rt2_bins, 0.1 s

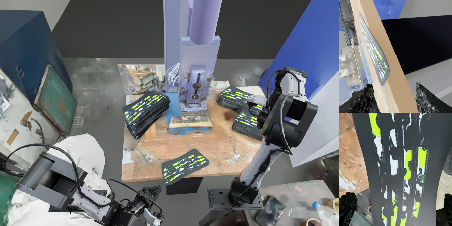R 306 -468 102, -9 6 -99, 85 -51 -10, 93. L 26 1 16, 63 -64 -44, -29 34 -90, 46. Camera -176 -43 853, 57 -1 -82, -1 -100 0

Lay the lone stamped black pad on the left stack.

0 128 127 128 128 128 128 0 128 128 126 128 128 127 133
